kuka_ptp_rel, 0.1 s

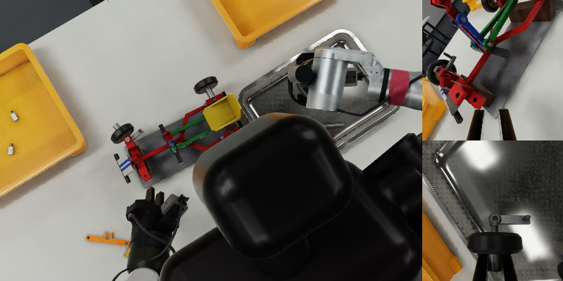R joints -19 -61 29 -118 -29 75 80, 287 -321 80, 24 -15 -96, -84 47 -28, 14. L joints -8 56 -58 -117 -60 32 39, 234 124 84, 72 -45 -53, -70 -47 -54, 16. Camera 89 63 1285, 15 -9 -98, -53 -85 0

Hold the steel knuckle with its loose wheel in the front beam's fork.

R: PTP_REL {A1 -0.07, A2 0.35, A3 0.25, A4 0.46, A5 0.32, A6 -0.20, A7 -0.06}
R: GRIP(0.0)
L: GRIP(15.3)
